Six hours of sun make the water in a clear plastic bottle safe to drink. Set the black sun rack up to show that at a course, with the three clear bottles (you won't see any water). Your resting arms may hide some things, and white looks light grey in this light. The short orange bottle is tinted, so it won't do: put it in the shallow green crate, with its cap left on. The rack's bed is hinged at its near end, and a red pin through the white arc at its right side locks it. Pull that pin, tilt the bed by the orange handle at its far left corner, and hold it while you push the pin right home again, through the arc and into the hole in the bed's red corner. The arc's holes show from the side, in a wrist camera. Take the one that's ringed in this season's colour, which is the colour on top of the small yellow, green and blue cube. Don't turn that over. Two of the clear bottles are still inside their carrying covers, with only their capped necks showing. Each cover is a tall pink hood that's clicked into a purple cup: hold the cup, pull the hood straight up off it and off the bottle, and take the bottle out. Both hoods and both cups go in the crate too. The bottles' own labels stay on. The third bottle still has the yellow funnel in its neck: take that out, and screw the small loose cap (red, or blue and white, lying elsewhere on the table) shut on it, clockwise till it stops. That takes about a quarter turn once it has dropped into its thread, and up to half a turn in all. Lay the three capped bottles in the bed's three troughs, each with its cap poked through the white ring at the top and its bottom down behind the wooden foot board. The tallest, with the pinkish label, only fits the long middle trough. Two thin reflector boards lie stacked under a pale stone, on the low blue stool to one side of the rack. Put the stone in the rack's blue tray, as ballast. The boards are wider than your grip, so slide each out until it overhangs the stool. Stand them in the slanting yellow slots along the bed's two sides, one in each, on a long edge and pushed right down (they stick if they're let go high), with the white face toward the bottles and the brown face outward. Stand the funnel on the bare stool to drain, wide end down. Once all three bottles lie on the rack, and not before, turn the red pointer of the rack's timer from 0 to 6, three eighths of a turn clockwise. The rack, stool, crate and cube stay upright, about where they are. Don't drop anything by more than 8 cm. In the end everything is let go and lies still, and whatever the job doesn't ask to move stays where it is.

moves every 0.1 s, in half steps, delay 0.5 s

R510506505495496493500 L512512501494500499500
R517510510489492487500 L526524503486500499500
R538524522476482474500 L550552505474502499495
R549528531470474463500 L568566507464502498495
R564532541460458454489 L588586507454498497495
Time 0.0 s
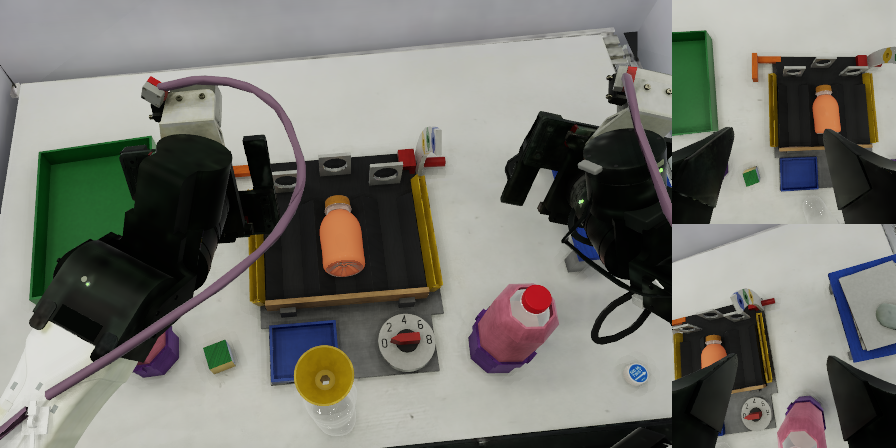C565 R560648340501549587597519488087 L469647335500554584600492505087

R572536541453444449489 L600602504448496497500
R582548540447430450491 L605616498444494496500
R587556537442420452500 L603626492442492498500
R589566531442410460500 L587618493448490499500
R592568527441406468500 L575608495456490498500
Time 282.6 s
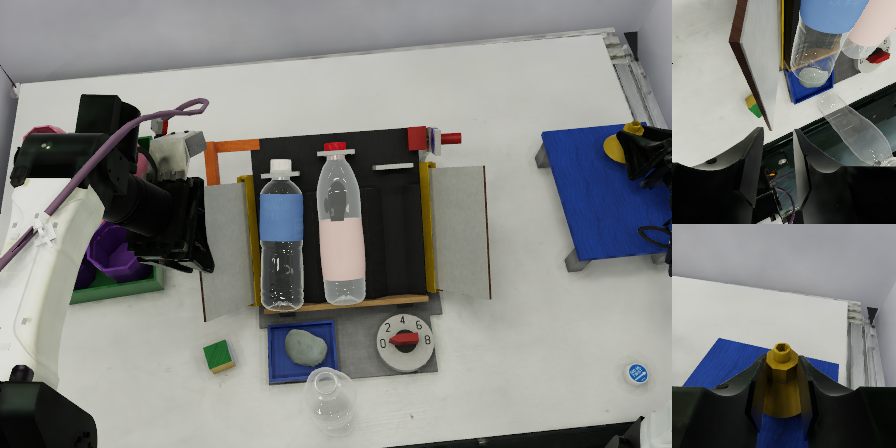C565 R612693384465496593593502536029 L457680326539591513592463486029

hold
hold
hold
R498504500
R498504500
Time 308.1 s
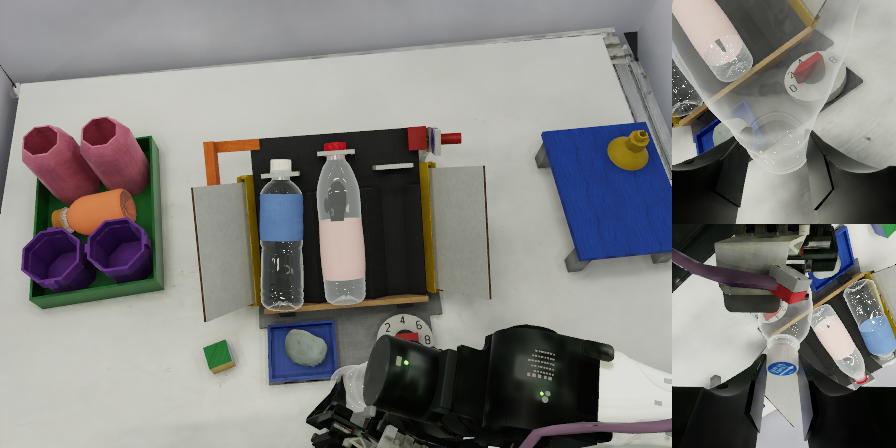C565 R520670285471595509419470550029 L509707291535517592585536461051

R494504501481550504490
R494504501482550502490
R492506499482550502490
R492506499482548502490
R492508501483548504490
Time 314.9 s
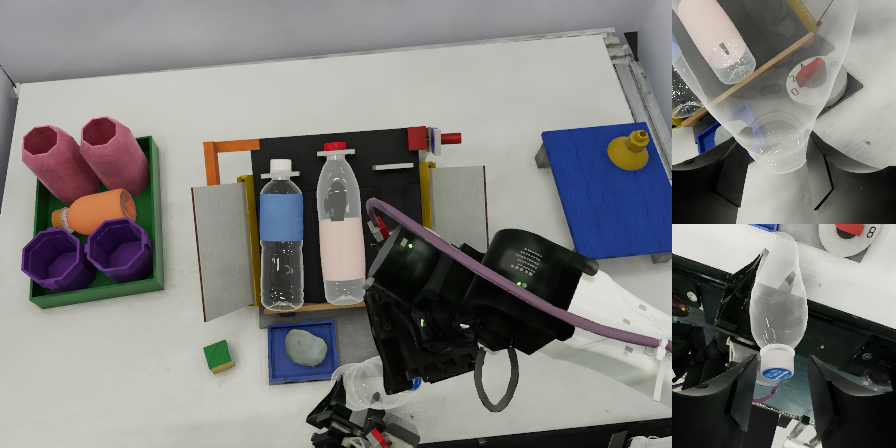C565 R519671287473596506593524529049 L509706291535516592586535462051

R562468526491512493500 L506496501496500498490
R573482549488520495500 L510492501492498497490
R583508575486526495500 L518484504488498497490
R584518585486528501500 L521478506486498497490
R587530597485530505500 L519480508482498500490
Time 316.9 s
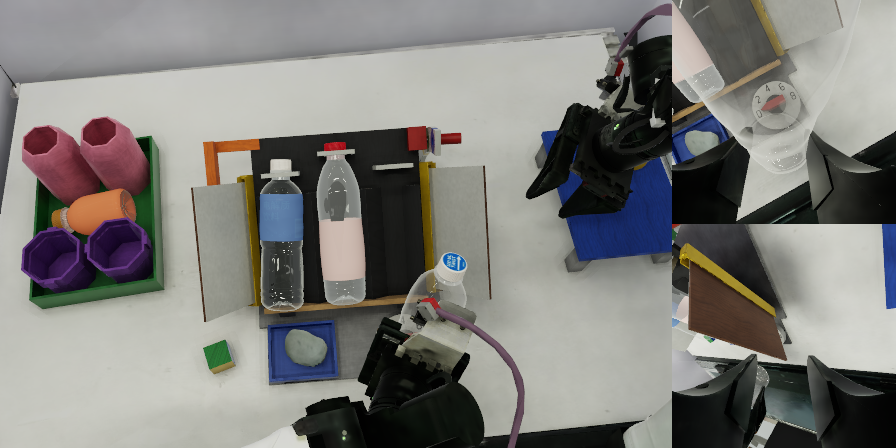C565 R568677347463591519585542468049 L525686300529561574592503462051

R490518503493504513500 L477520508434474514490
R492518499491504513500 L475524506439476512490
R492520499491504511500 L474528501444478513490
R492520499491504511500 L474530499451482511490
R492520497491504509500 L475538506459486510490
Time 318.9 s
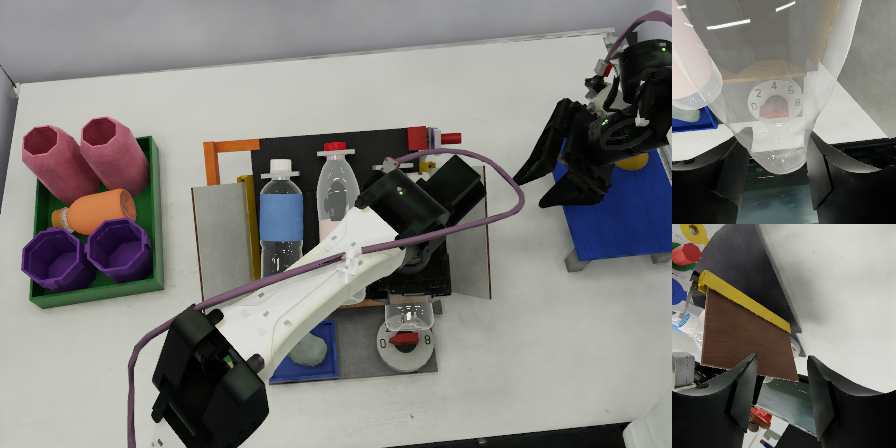C565 R565682352455587520580550465049 L524696320508598518600491503051

L490526501495504506490
L492520499497502506490
L496510498
hold
L500496500
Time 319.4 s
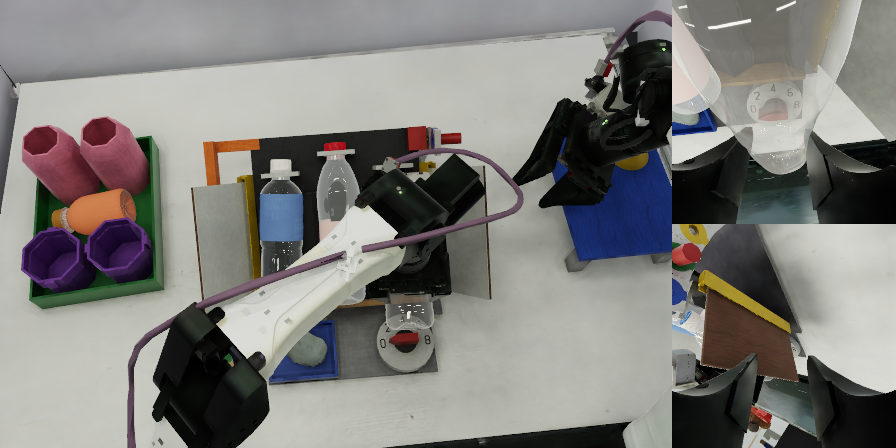C565 R565682352455587520580550465049 L524697321509598517600491502051

L500496500
hold
hold
hold
hold
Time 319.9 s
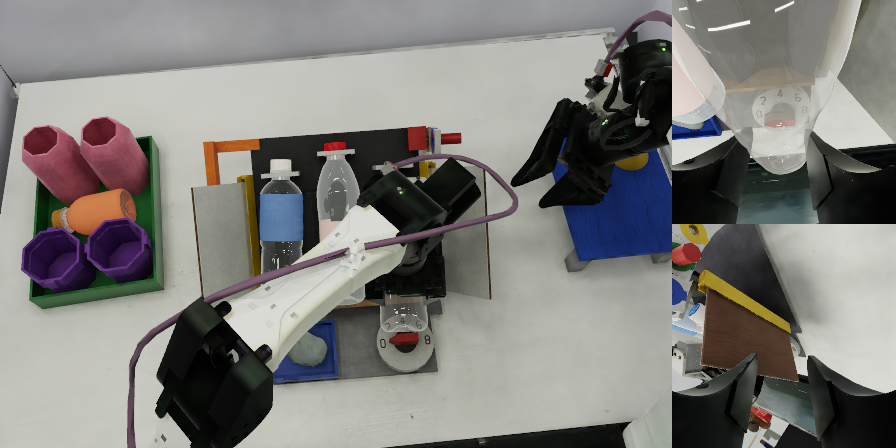C565 R565682352455587520580549465049 L523701321506599515600494501051

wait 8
L501494506502496498490
L501490514504494498490
L501490514504494498490
L501492512504492496490
L503492512502494496490
L503492510502494496490
L501492510502496496490
L501492510502496496490
L501492510
L503492508
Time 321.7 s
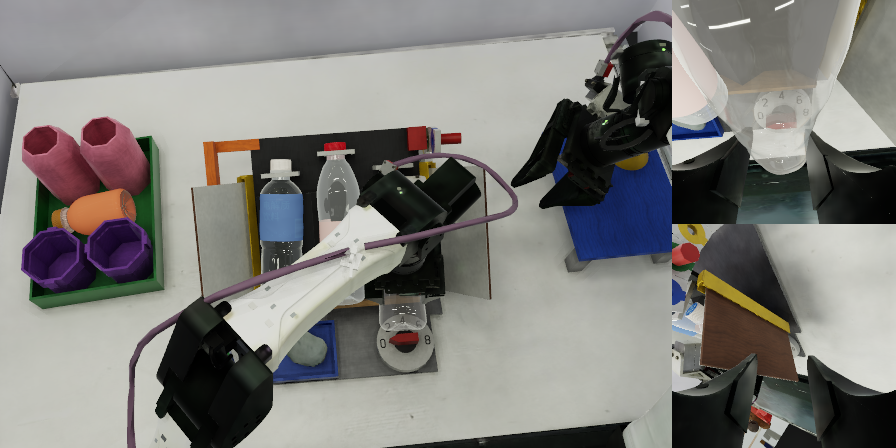C565 R565682352455587520580549465049 L523701322505599516600495502051

L503492506
L506492503
L506492503
L504494502
L502496500
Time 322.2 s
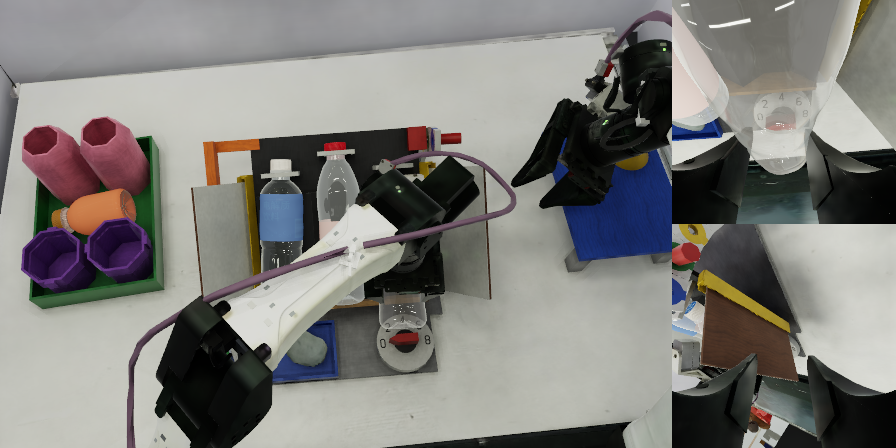C565 R565682352455587520580549465049 L522701322505598517600494504051

hold
hold
hold
hold
L496502498502500502490
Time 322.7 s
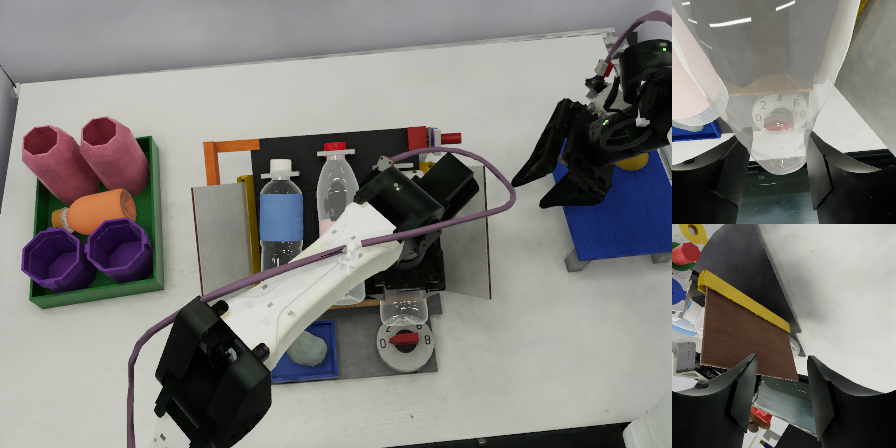C565 R565682352455587520580549465049 L523700323506598518600493504051

L496500502
L493496507500502504490
L495494512
L494494518
L491506513
L489522511495502508490
L487528509495502510490
L487526507495502510490
L491526511497504508490
L493526513499504508490
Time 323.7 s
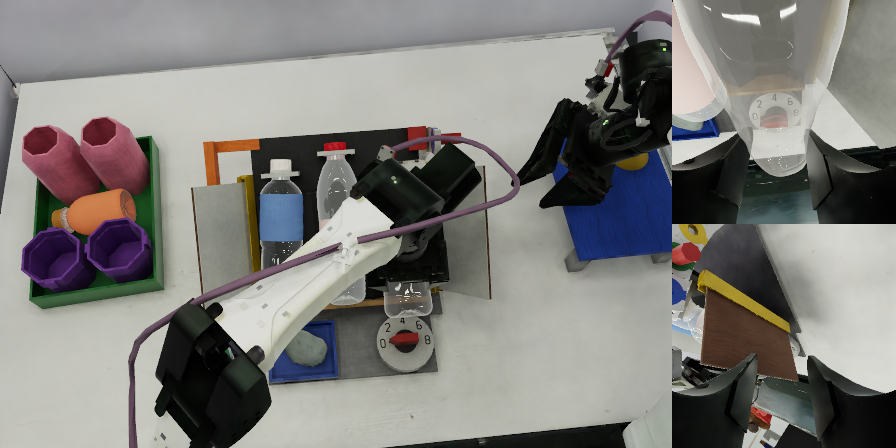C565 R565682352455587520580549465049 L524695326509597521599490505051

L495526514501504508490
L494526518501502508490
L494528520503502506490
L496528522503502506490
L494528523503502506490
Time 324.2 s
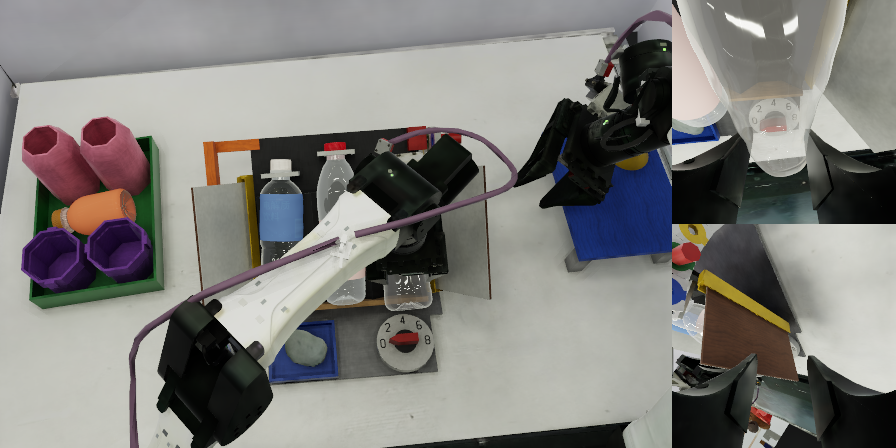C565 R565682352455587520580549465049 L524695327509597522599489505051

L492530521503502508490
L492530521503502508490
L494530521503502508490
L494530523503502508490
L494530521503502508490
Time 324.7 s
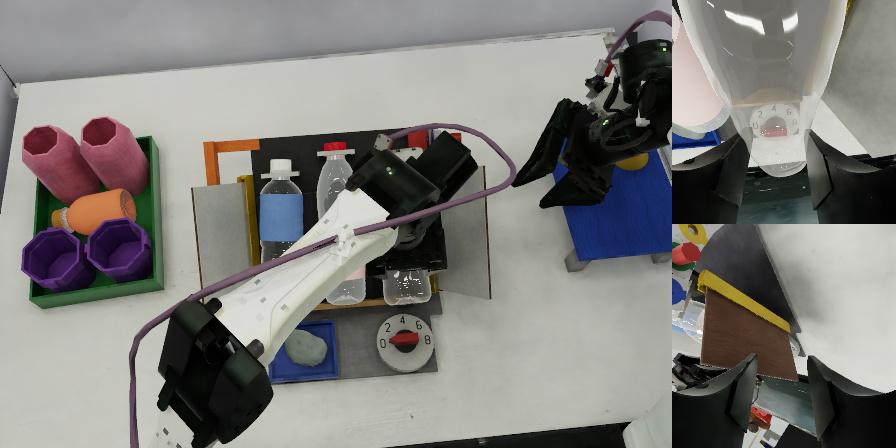C565 R565682352455587520580549465049 L524695330509597524599489505051

L494528518501502506490
L497524514501504506490
L497524512499504506490
L495524512499504506490
L495524512499502506490
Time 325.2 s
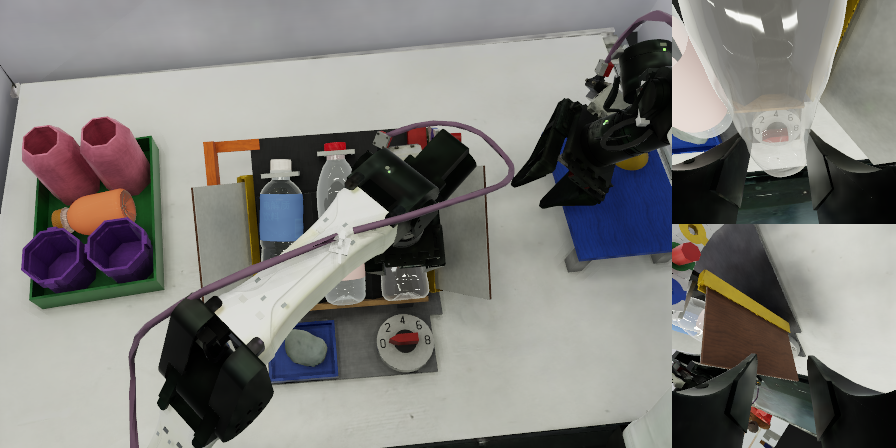C565 R565682352455587520580549465049 L523696331508596526599490505051

L497522510
L497516506
L498510502
L496504500
hold
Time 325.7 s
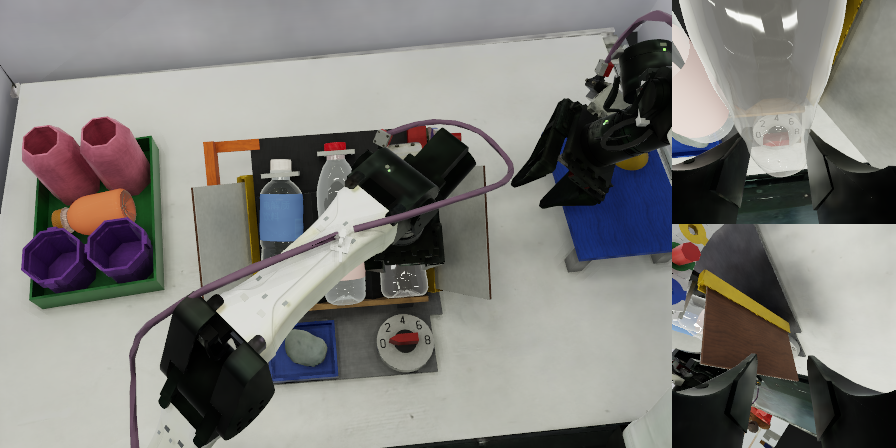C565 R565682352455587520580549465049 L523697332508596527599491504051

hold
L498504496504500500490
L501508492506502503490
L500512496512502503490
L500502498516502502490
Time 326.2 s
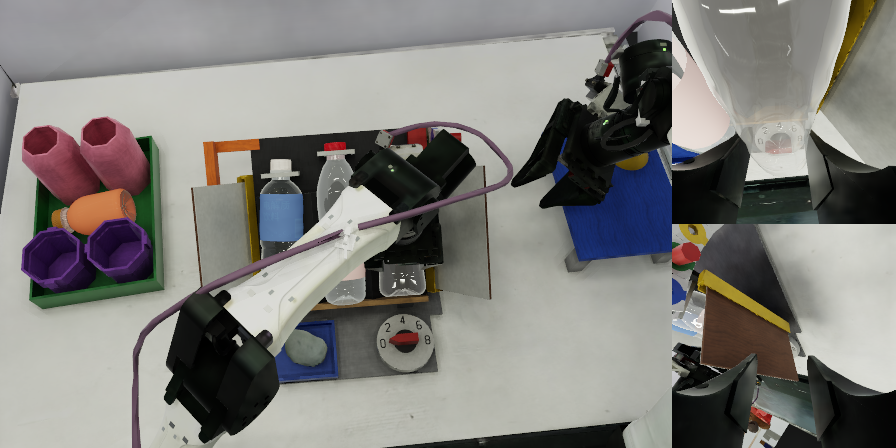C565 R565682352455587520580549465049 L523699333506596527600493504051

L500494498518502500490
L500484500520500498490
L502482502522500498490
L502484504524500498490
L501484506524500498490
L501486508522500498490
